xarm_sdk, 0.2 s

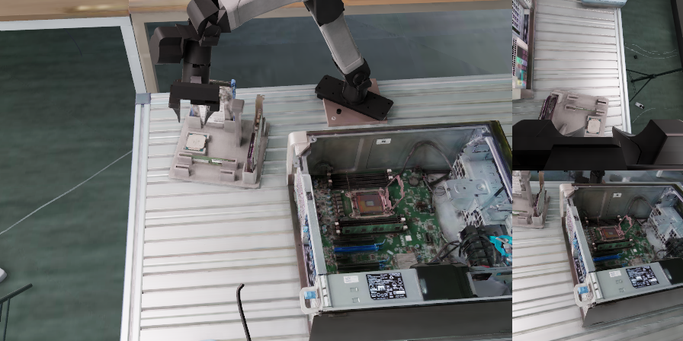R 369 -246 161, 45 13 -89, 52 -84 15, 54. Camera 1035 308 1119, -51 -30 -80, -50 86 0
arm.set_servo_cartesian([368.8, -245.6, 161.1, 170.6, -26.1, 36.2])
arm.set_gripper_position(615)

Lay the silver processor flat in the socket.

arm.set_servo_cartesian([355.0, -261.3, 118.0, 176.5, -24.5, 28.5])
arm.set_gripper_position(620)
